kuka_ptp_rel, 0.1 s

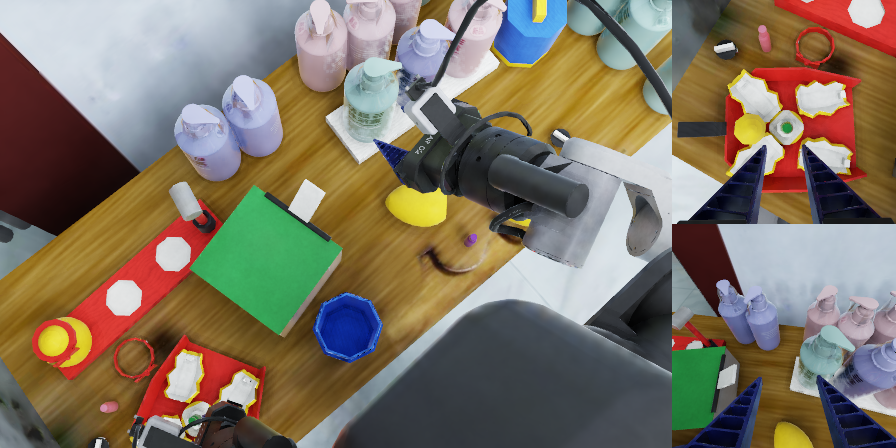R joints 21 -42 6 -143 -14 51 -63, 349 -265 276, 81 11 -58, 14 -99 0, 56. L joints 11 22 -38 -121 -21 81 22, 241 203 95, 45 22 -87, 44 -90 0, 37. Camera 173 -1 1135, 15 -14 -98, -68 -73 0

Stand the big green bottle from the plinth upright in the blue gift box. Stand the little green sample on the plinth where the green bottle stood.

R: GRIP(56.9)
L: PTP_REL {A1 0.04, A2 -0.04, A3 0.05, A4 0.07, A5 0.02, A6 -0.13, A7 -0.20}
L: GRIP(36.0)
